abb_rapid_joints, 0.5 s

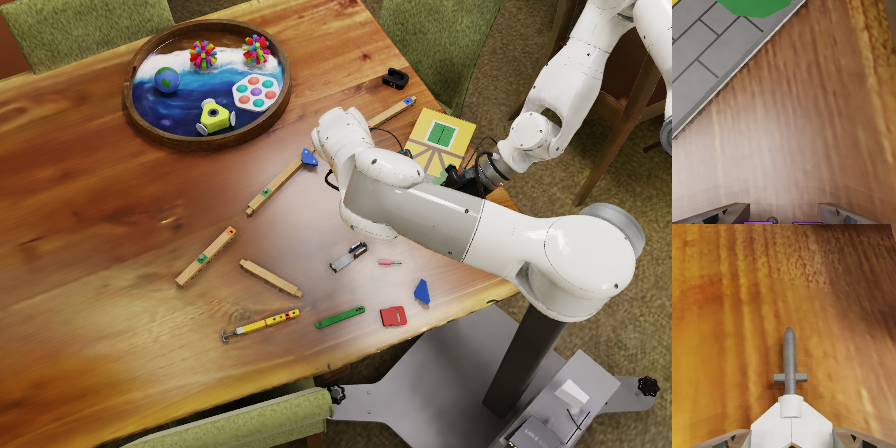R joints 9 -58 -60 -122 88 -9 -24, 329 27 16, 34 59 -73, 87 -50 -1, 27. L joints -4 -68 43 -67 -48 -12 -55, 417 39 23, -25 -42 -87, -86 50 0, 24. Camera -33 693 1204, 36 -36 -86, -71 -70 0
T_ROB_R: MoveAbsJ [9.1,-57.5,-60.4,-121.6,87.7,-8.6,-23.8], vmax, fine, tool0;
T_ROB_R: g_MoveTo 26.9;
T_ROB_L: MoveAbsJ [-4.3,-67.7,42.5,-67.4,-48.4,-12.4,-55.3], vmax, fine, tool0;
T_ROB_L: g_MoveTo 23.9;

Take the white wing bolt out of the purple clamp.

T_ROB_R: MoveAbsJ [8.3,-57.9,-60.4,-120.8,87.4,-8.9,-24.0], vmax, fine, tool0;
T_ROB_R: g_MoveTo 0.0;
T_ROB_L: MoveAbsJ [-3.5,-68.0,42.5,-67.0,-48.2,-12.6,-54.7], vmax, fine, tool0;
T_ROB_L: g_MoveTo 0.0;
